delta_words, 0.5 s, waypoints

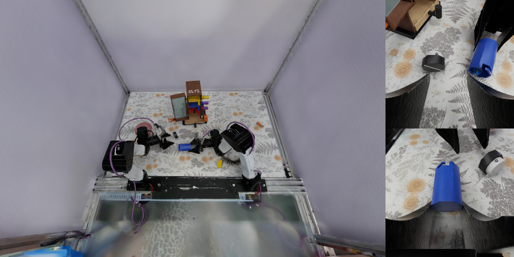R -37 939 411, -99 14 -4, -4 0 100, 46. L -163 903 457, 88 25 41, 44 -6 -90, 65. Camera 957, -2 86 51, 100 2 0

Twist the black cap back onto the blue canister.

R left 1 up 1 away 1 tipaway 0 close 46 L right 1 up 7 away 29 tipaway 5 ccw 6 tipright 2 open 1
